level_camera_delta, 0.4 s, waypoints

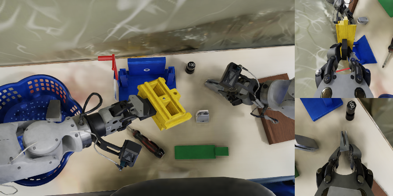R 237 885 287, -63 71 33, 47 0 88, 24. L -12 709 178, 84 34 41, -20 92 -34, 15. Camera 908, 0 96 28, 100 0 0

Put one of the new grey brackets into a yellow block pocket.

R505477496501499500476 L500500500500500500485
